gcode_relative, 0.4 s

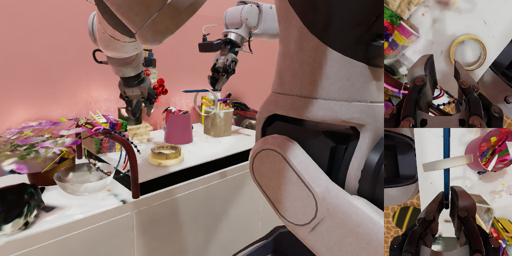R 377 -11 186, -4 45 -89, 100 8 0, 7. L 370 256 133, 37 -44 -82, -76 -64 0, 25. Camera -312 627 279, 76 -60 -24, -61 -79 1

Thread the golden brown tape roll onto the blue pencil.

T1 G91 G1 X12.9 Y-34.1 Z36.5 A0.7 B0.0 C-2.0 S0.0
T2 G91 G1 X-2.7 Y-13.5 Z-28.9 A0.0 B0.0 C0.0 S26.0
